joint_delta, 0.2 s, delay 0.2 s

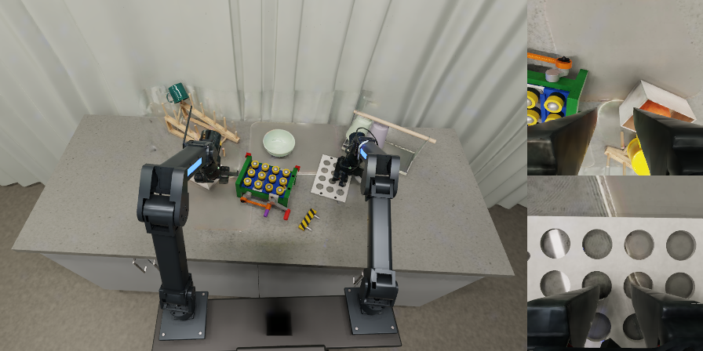R joints -8 163 128 -49 -18 104, 527 -274 16, 11 29 -95, 94 -35 0, 31. L joints -9 112 76 -39 -1 -4, 408 196 183, 24 -2 -97, 10 100 0, 35. Camera -164 44 1059, 56 -2 -83, -3 -100 0

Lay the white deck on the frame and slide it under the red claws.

R501502502503501503469 L500500500500500500499
